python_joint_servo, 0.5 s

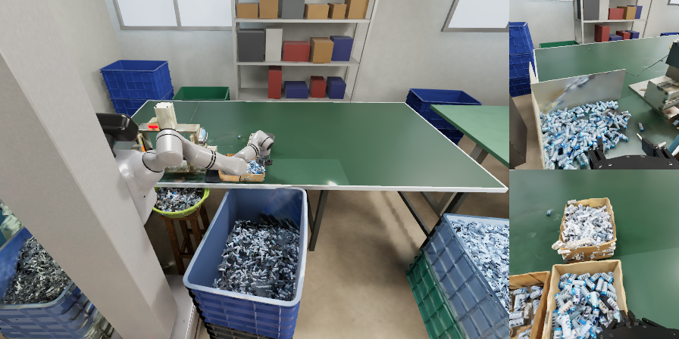R joints 22 85 -53 -48 -132 -68 144, 442 -547 61, 57 -2 -82, -9 -99 -4, 5. L joints 4 -98 32 95 102 98 -128, 332 412 178, 74 -33 -59, -40 -92 2, 64. Camera -673 -540 876, 80 3 -61, 4 -100 0
right.servo_j([0.392, 1.480, -0.917, -0.834, -2.304, -1.191, 2.507])
right.gripper.move(0.005)
left.servo_j([0.070, -1.706, 0.562, 1.659, 1.781, 1.716, -2.229])
left.gripper.move(0.064)

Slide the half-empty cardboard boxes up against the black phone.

right.servo_j([0.391, 1.488, -0.920, -0.843, -2.299, -1.201, 2.511])
right.gripper.move(0.001)
